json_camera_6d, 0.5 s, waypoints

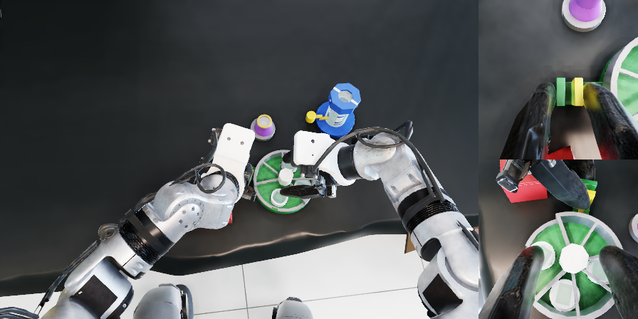R 79 24 697, -71 18 69, 11 -93 35, 41. L -3 10 735, 20 -27 94, 95 30 -11, 19. Camera 723, 0 -35 -94
{"right": {"position": [0.079, 0.024, 0.697], "rotation": [-0.699, -0.324, -0.637, 0.109, -0.929, 0.353], "gripper": 0.041}, "left": {"position": [-0.003, 0.010, 0.735], "rotation": [0.251, -0.914, -0.319, 0.948, 0.299, -0.110], "gripper": 0.019}}

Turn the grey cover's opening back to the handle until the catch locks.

{"right": {"position": [0.079, 0.031, 0.711], "rotation": [-0.709, -0.325, -0.626, 0.112, -0.928, 0.354], "gripper": 0.040}, "left": {"position": [0.019, -0.017, 0.746], "rotation": [0.572, -0.725, -0.384, 0.691, 0.678, -0.251], "gripper": 0.000}}
